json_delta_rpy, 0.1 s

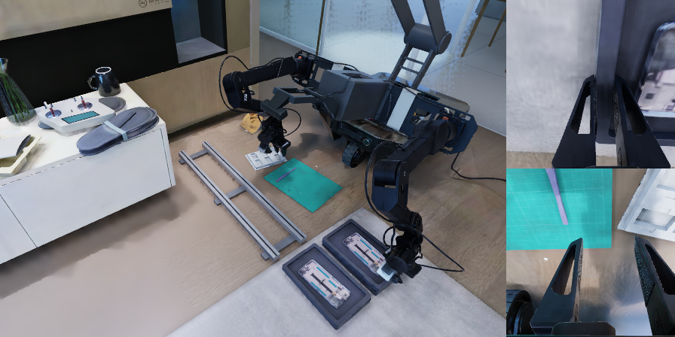R 124 -203 102, -20 2 -98, -2 -100 -2, 39. L 239 470 63, 0 0 -100, -6 -100 0, 10. Camera 964 611 1024, -48 -58 -66, -77 64 0

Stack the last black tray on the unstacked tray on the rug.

{"right": {"position": {"x": -0.8, "y": 1.3, "z": -0.8}}, "left": {"grip": 0.00}}
